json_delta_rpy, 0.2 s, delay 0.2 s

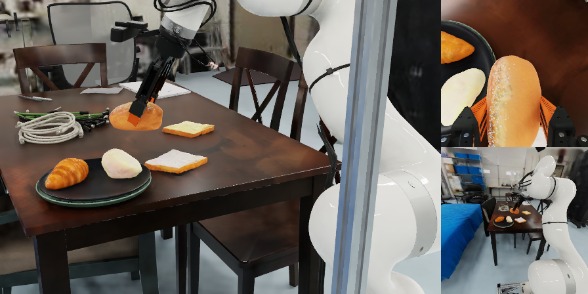R 792 89 132, 29 35 -89, 79 -61 2, 67. Camera -499 533 508, 84 -44 -32, -46 -89 0

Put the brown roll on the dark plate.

{"arm": {"position": {"x": -21.5, "y": 21.0, "z": 0.6}, "rotation": {"roll": 0.0, "pitch": -0.1, "yaw": 3.4}, "grip": 0.19}}
